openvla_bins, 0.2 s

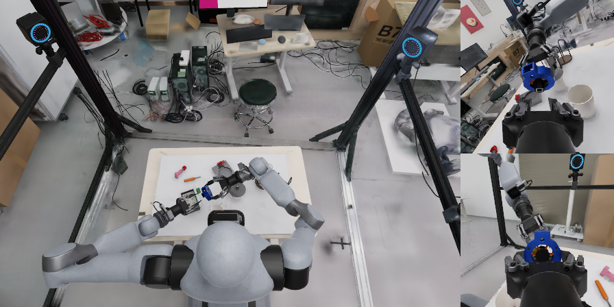R -118 200 1370, -89 44 5, -36 -79 50, 76. L -164 226 1379, 67 -32 67, 44 90 -2, 38. Camera 1459, 0 -54 -84

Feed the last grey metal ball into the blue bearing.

128 128 128 128 128 128 100 111 139 148 98 120 136 109
